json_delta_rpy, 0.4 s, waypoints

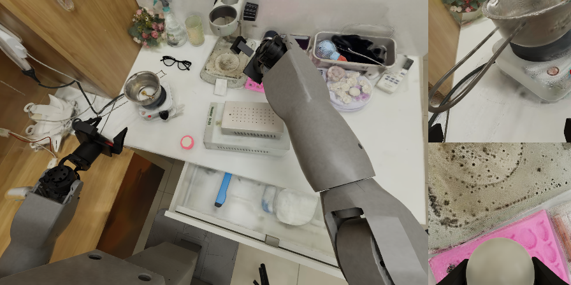R 776 -154 63, 47 30 -83, 85 -40 33, 46. L 452 249 92, 93 0 -36, -12 -95 -30, 90. Camera 323 -211 613, 27 20 -94, 27 -95 -13

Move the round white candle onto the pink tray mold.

{"right": {"position": {"x": 28.1, "y": -29.3, "z": -7.0}, "rotation": {"roll": 0.0, "pitch": 1.2, "yaw": -2.6}, "grip": 0.45}}
